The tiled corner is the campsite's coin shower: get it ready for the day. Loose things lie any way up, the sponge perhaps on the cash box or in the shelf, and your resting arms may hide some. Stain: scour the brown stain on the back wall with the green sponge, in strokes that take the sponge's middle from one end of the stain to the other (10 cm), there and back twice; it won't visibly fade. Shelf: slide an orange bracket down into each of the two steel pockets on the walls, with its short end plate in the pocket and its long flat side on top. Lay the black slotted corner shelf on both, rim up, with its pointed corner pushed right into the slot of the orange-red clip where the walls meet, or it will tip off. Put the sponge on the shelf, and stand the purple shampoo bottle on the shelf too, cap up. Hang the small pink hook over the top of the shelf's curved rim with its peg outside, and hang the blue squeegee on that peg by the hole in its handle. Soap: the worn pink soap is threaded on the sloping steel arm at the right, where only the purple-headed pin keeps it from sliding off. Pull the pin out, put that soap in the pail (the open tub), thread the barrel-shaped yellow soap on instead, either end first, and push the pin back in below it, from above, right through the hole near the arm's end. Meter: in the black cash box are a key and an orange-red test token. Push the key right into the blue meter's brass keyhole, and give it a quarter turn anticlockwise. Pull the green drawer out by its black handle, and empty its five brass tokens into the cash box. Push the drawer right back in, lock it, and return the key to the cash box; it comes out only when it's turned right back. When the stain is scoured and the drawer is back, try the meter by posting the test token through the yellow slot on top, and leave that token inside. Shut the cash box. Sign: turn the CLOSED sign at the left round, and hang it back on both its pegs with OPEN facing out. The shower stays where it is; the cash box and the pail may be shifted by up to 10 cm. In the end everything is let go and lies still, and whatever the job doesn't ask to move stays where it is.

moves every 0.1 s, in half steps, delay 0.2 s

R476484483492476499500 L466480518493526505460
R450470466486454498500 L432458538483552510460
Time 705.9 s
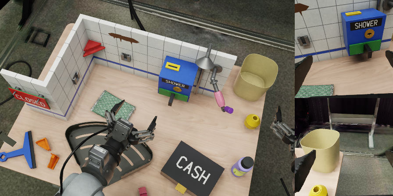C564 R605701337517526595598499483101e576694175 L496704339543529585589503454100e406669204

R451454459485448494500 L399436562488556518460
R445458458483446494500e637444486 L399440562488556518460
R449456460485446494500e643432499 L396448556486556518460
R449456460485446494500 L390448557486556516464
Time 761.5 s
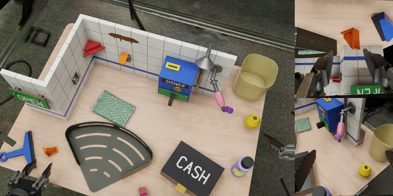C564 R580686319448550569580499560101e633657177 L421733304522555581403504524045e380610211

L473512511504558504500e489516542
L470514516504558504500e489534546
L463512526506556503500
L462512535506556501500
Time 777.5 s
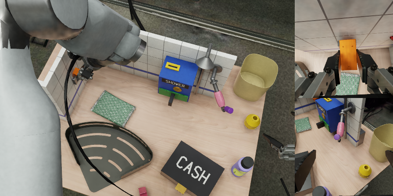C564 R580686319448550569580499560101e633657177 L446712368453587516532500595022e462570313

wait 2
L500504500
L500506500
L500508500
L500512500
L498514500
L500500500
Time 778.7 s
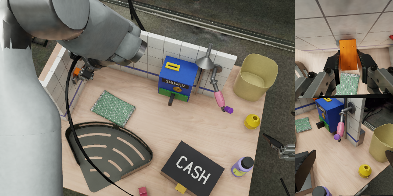C564 R580686319448550569580499560101e633657177 L447713368453587516532500595022e462570313

L498478500
L496468502
L496466504
L496478504
L496492504
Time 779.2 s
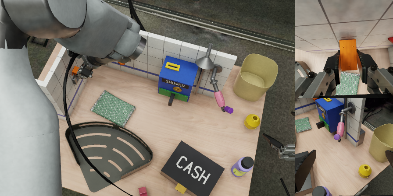C564 R580686319448550569580499560101e633657177 L446709367453587515532500595022e461568312

L498498504
L498498504
L498498504
L498496504
L498496504
L498498502
L498504504
L498510504
L498508504
L496510502
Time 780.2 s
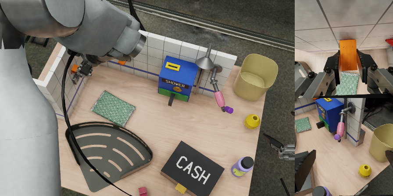C564 R580686319448550569580499560101e633657177 L446708368453587516532500595022e461567312

L496512502
L496510502
L496512500
L498514500
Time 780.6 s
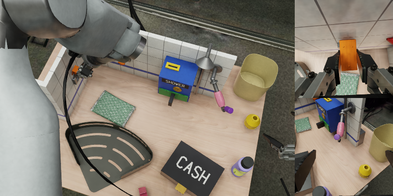C564 R580686319448550569580499560101e633657177 L446710368453587516532500595022e462568312

L496512500
L496512500
L498514500
L496512500
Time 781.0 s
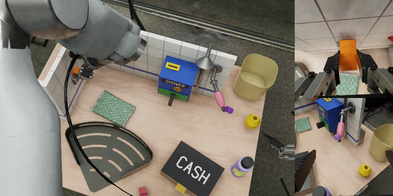C564 R580686319448550569580499560101e633657177 L446712368453587516532500595022e462570313

L500500500
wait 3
L500504500
L500506500
L500508500
L500510500
L500500500
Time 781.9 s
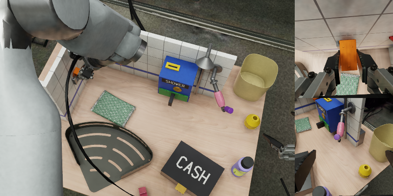C564 R580686319448550569580499560101e633657177 L446713368453587516532500595022e462571314

hold
hold
hold
hold
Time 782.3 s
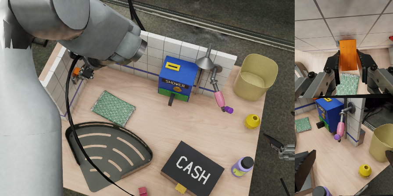C564 R580686319448550569580499560101e633657177 L446713368453587516532500595022e462570314

L498490498
L498478496
L495470495
L495470495
L498482496
